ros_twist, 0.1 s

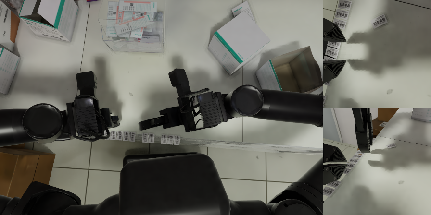R 230 64 79, -11 73 -67, 20 -65 -73, 2. L 241 184 42, 2 0 -100, 17 -99 0, 34. Camera 150 5 849, 18 0 -98, -3 -100 0

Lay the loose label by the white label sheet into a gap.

right_twist: {linear: {x: 0.000, y: 0.000, z: 0.000}, angular: {x: 0.00, y: 0.00, z: 0.00}}
right_gripper: {position: 0.003}
left_twist: {linear: {x: 0.121, y: 0.227, z: -0.068}, angular: {x: -0.06, y: 0.15, z: 1.28}}
left_gripper: {position: 0.034}
